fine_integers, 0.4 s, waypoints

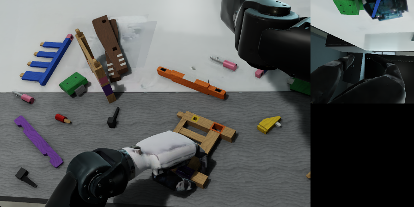R 557 -179 209, 67 -50 -56, 52 84 -13, 31, tips 3 87 173, 5 141 185, -7 91 119, -28 92 121, -46 95 119. L 336 -65 10, -20 -46 -87, 82 -57 11, 20, tips 14 105 163, 16 151 170, 22 103 108, 41 105 108, 58 110 105. Camera -27 -184 720, 58 25 -77, 16 -97 -19
55657,-17918,20872,5233,21354,-4566,3124,287,8719,17326,476,14139,18546,-735,9056,11910,-2751,9233,12148,-4588,9497,11928,33631,-6485,974,24587,12383,-5654,1972,1375,10510,16340,1605,15056,16952,2173,10276,10793,4125,10536,10843,5792,10992,10464

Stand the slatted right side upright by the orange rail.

55660,-17892,20884,5249,21325,-4580,3493,287,8742,17320,478,14069,18537,-735,9057,11908,-2752,9233,12148,-4588,9497,11928,35574,-5700,3265,25525,12474,-3214,0,1375,10508,16341,1605,15055,16952,2173,10276,10793,4125,10536,10842,5792,10992,10464
